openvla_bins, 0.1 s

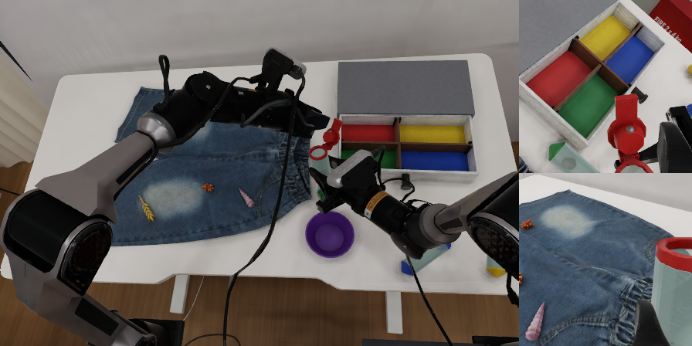R 126 -11 771, -58 -49 66, 78 -57 26, 35. L 102 -95 673, 84 5 54, 44 51 -74, 17. Camera 856, -14 -41 -90

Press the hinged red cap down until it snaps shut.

131 134 129 131 134 116 0 130 131 130 117 121 131 26
